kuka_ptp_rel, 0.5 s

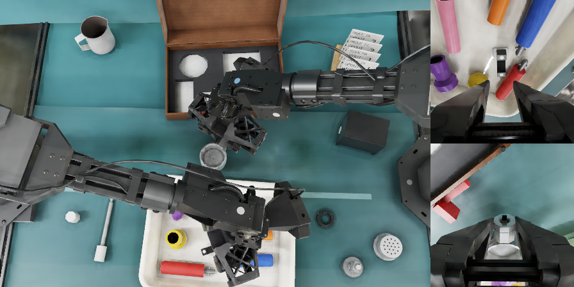R joints -13 28 1 7 59 105, 82 -11 40, -9 5 -99, -53 -85 0, 23. L joints -11 38 -25 -9 88 -31, -128 -1 90, -12 20 -97, -93 -35 5, 27. Camera -159 -11 792, 30 3 -95, 2 -100 -2

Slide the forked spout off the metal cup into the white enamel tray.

R: PTP_REL {A1 -0.06, A2 1.39, A3 0.96, A4 -0.24, A5 -1.62, A6 -0.61}
R: GRIP(0.0)
L: GRIP(26.1)
